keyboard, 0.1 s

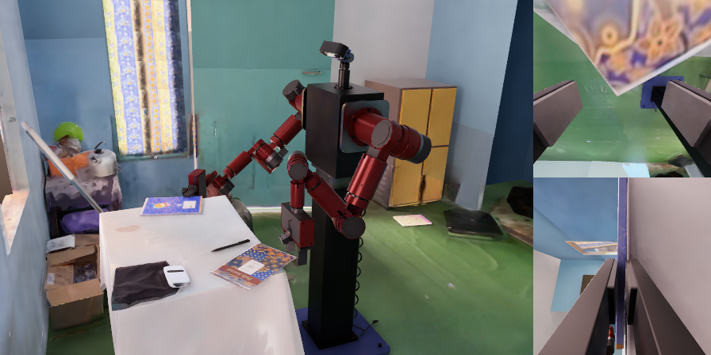R -323 736 1776, -26 0 -97, 0 100 0, 7. L 92 724 1288, 0 100 0, -35 0 94, 78. Camera 740, 0 34 94, 100 0 0

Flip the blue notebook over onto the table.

R> r3 x7
